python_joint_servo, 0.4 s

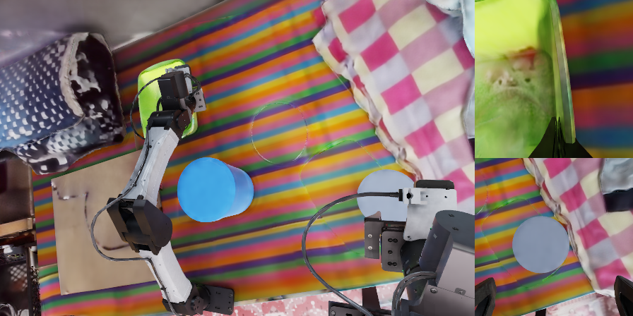R joints -13 77 99 -85 -5 -12, 273 -276 306, 46 -1 -89, 1 -100 2, 98. L joints 0 138 113 -29 -19 -2, 597 285 52, 54 33 -77, 21 -94 -25, 2. Camera 302 -193 871, 11 36 -93, 4 -93 -35
right.servo_j([-0.221, 1.349, 1.727, -1.479, -0.090, -0.215])
right.gripper.move(0.098)
left.servo_j([0.002, 2.415, 1.969, -0.515, -0.333, -0.029])
left.gripper.move(0.002)

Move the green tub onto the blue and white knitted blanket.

left.servo_j([0.003, 2.415, 1.967, -0.520, -0.325, -0.025])
left.gripper.move(0.045)
